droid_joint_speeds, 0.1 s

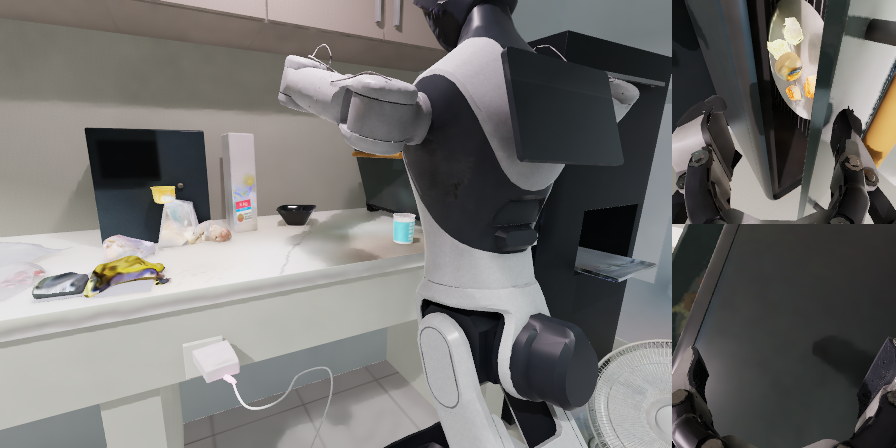R joints -84 17 128 -107 21 14 64, 459 -348 407, 79 20 -58, 25 -97 0, 120. L joints -28 -76 7 -65 94 -27 47, 474 -146 329, -3 -85 -53, 0 53 -85, 77. Camera -527 583 279, 88 -42 -22, -43 -90 0

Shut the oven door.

[0.00, 0.00, 0.00, 0.00, 0.00, 0.00, 0.00, 0.00, -0.04, -0.25, -0.01, 0.24, -0.02, -0.04, 0.05, 0.37]
